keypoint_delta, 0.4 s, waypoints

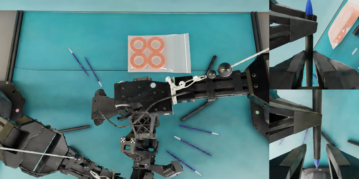R 55 676 143, 38 92 2, -3 -1 100, 26. L 22 697 135, 9 -8 99, 47 88 3, 9. Camera 801, 0 95 30, 100 0 0

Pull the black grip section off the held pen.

R500497501499501503500502494 L499500500497494499505510500
